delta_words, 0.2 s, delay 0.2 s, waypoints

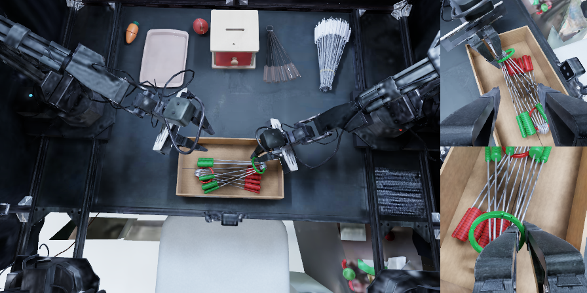R 93 768 159, -72 66 -23, -28 3 96, 3. L -38 616 173, 77 57 -30, -36 -1 -93, 38. Camera 831, -1 97 25, 100 1 0

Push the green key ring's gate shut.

R left 4 down 10 near 16 tipaway 4 ccw 2 tipright 14 close 3 L left 5 down 7 tipleft 1 open 2
